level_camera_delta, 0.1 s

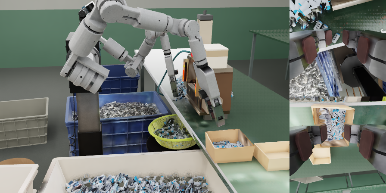R 329 595 1311, 32 94 12, -14 -8 99, 51. L 210 724 2012, 22 97 -2, -12 1 -99, 37. Camera 769, 0 34 94, 100 0 0

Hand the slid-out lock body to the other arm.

R500500500500500500502 L503502497499519499501
